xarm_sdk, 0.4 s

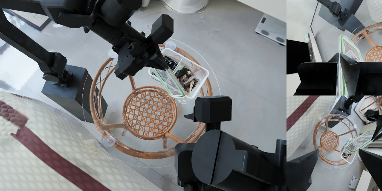R -21 -96 312, 16 51 -84, 77 47 43, 85. L 113 34 284, 15 -82 -56, -50 43 -75, 1. Camera -114 -41 721, 29 17 -94, 51 -86 0
right.set_servo_cartesian([-21.4, -96.2, 312.4, 152.8, -18.2, 130.9])
right.set_gripper_position(840)
left.set_servo_cartesian([113.3, 33.6, 284.5, -126.6, -20.2, -155.5])
left.set_gripper_position(7)

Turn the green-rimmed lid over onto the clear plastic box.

right.set_servo_cartesian([-21.5, -96.2, 312.1, 152.8, -18.1, 130.9])
right.set_gripper_position(850)
left.set_servo_cartesian([139.5, 14.2, 274.5, -121.1, -19.4, -155.3])
left.set_gripper_position(0)
